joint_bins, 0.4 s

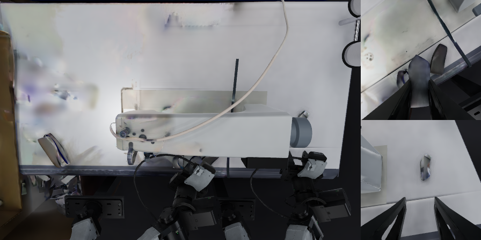R joints -60 82 35 -17 -31 -46, 219 -442 56, 63 -8 -77, -13 -99 0, 52. L joints -70 101 69 -40 -16 -34, 173 -110 79, 35 -17 -92, -54 -84 -5, 30. Camera 480 -88 857, -19 2 -98, 0 -100 -2

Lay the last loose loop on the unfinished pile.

149 151 145 143 146 152 134 128 152 151 127 138 145 72
